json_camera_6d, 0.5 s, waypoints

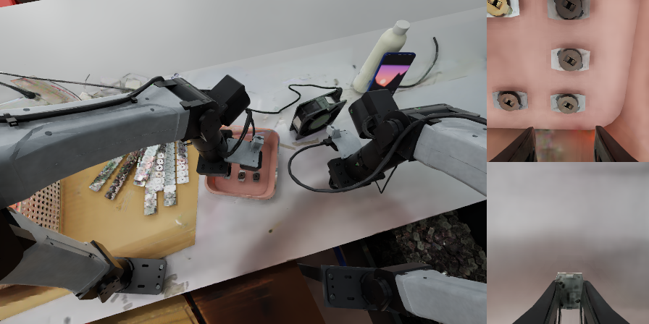R 222 49 520, -11 40 91, 95 -21 21, 16. L -48 9 537, 14 38 91, -9 92 -37, 40. Camera 554, -2 -39 -92
{"right": {"position": [0.222, 0.049, 0.520], "rotation": [-0.278, -0.890, 0.361, 0.954, -0.212, 0.211], "gripper": 0.016}, "left": {"position": [-0.048, 0.009, 0.537], "rotation": [0.986, 0.030, -0.163, -0.089, 0.924, -0.371], "gripper": 0.040}}

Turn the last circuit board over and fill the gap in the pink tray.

{"right": {"position": [0.167, 0.017, 0.462], "rotation": [-0.206, -0.918, 0.339, 0.823, 0.024, 0.567], "gripper": 0.010}, "left": {"position": [-0.061, -0.006, 0.483], "rotation": [0.831, -0.151, -0.536, -0.076, 0.923, -0.377], "gripper": 0.052}}
